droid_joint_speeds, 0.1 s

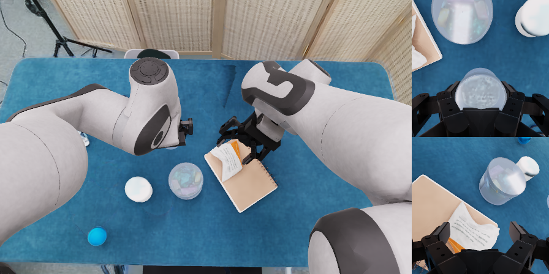R joints 5 24 -1 -121 39 116 135, 476 -105 94, -35 53 -77, 46 82 36, 85. L joints 1 15 -20 -129 8 142 103, 510 72 121, 0 0 -100, -13 99 0, 57. Camera 212 -27 884, 37 0 -93, 1 -100 1

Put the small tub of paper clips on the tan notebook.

[-0.17, 0.16, 0.00, 0.16, 0.31, -0.40, 0.27, 0.00, -0.05, 0.04, -0.04, 0.05, 0.00, -0.01, -0.06, 0.80]
